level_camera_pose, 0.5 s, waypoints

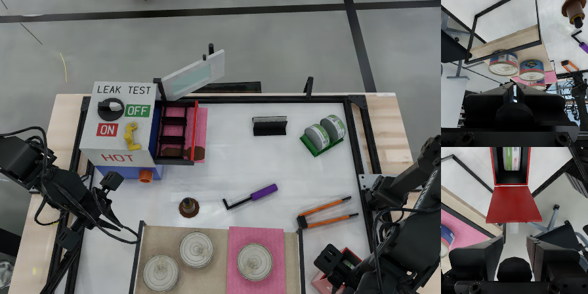R 253 797 27, -20 94 -28, 71 -6 -70, 31. L -236 767 172, 60 71 -36, 49 2 87, 0. Camera 1034, -1 90 43, 100 1 0
R563699257480594472571494430031 L441692293560571464549502587000

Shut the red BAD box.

R576703269484596477571495430030
